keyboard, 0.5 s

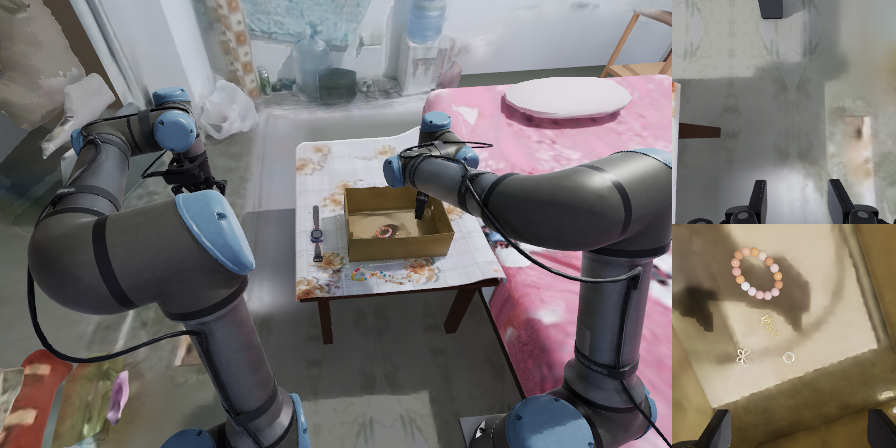R 244 795 785, 0 100 -1, 30 1 95, 87. L -370 667 659, 2 97 -26, -100 0 -7, 44. Camera 909, -2 74 68, 100 3 0

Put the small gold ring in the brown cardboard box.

R> d20 r81 s16
